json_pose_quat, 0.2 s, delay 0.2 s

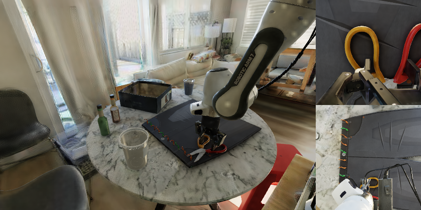R 412 20 29, -1 0 -100, -100 0 1, 58. Camera 112 516 515, 72 -53 -45, -61 -79 -3
{"arm": {"position": [0.412, 0.020, 0.029], "rotation": [0.002, 0.706, -0.708, -0.003], "gripper": 0.058}}

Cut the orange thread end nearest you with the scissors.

{"arm": {"position": [0.410, 0.038, 0.029], "rotation": [0.002, 0.709, -0.706, -0.002]}}
